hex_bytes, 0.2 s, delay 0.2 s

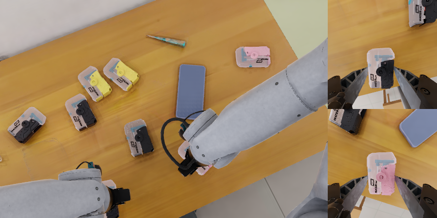R 90 939 132, 0 100 0, 72 0 70, 58. L -143 934 20, 0 100 0, 99 0 15, 58. Camera 987, 0 96 27, 100 0 0

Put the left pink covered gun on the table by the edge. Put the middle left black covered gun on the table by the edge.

8017FF86D800800800B677FB801873800800800B91
